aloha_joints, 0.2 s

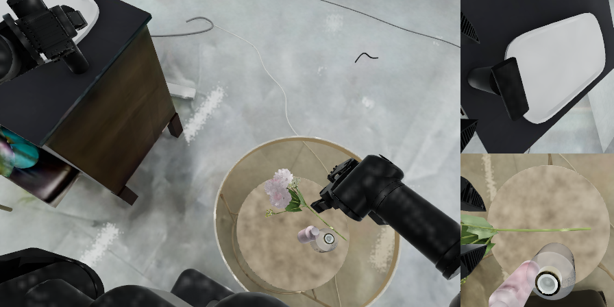R joints -73 -15 104 -70 135 -53 -31, 448 -70 107, -6 13 -99, -98 20 8, 39. L joints 65 76 75 -117 132 13 85, 380 633 477, 31 64 -71, 90 -43 0, 86. Camera 142 65 989, 33 18 -93, 48 -87 0
[1.142, 1.320, 1.305, -2.039, 2.305, 0.233, 1.486, 0.91, -1.283, -0.266, 1.810, -1.224, 2.350, -0.928, -0.549, 0.42]

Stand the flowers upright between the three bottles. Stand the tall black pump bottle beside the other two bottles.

[1.174, 1.356, 1.250, -1.942, 2.264, 0.211, 1.390, 0.90, -1.200, -0.186, 1.839, -1.053, 2.398, -0.831, -0.568, 0.40]
